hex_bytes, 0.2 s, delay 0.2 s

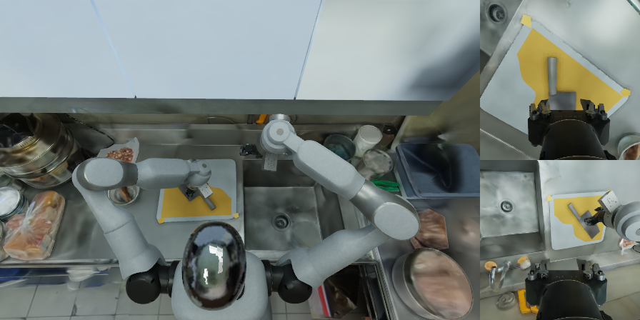R 53 850 531, -25 91 35, -97 -26 0, 60. L -185 1156 509, -13 98 16, -78 0 -63, 69. Camera 1279, 2 86 52, 100 -2 0

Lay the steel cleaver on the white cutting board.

done
